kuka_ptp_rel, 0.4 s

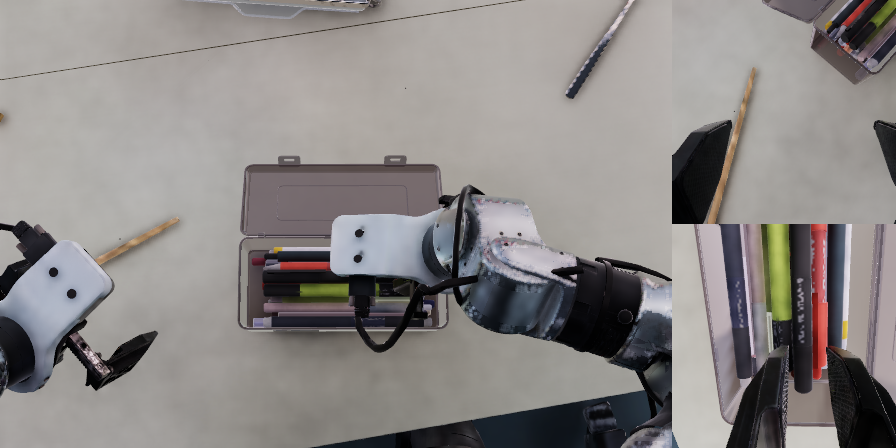R joints -61 -53 57 -20 29 70 50, 256 -93 48, 4 29 -96, 98 -18 -1, 21. L joints -40 92 -33 -27 -71 46 -28, 258 146 123, 36 -53 -77, -83 -56 0, 82. Camera 142 -15 844, 20 -3 -98, -15 -99 0

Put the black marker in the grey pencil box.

R: PTP_REL {A1 -4.32, A2 -2.20, A3 -3.52, A4 -1.41, A5 3.68, A6 5.16, A7 3.59}
R: GRIP(21.5)
L: GRIP(82.0)
